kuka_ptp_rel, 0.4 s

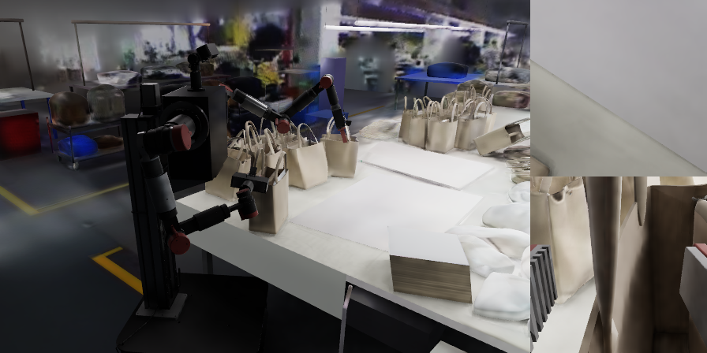R joints 101 -92 -124 -91 78 59 -62, 193 118 250, 0 99 -14, 99 -2 -16, 44. L joints -149 -78 102 -76 -20 113 -9, 595 468 339, 32 -2 -95, -2 -100 2, 70. Camera 397 -1435 821, -9 93 -34, 99 10 0

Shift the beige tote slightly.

R: PTP_REL {A1 0.05, A2 -0.01, A3 -0.21, A4 0.05, A5 0.00, A6 -0.12, A7 0.12}
R: GRIP(0.0)
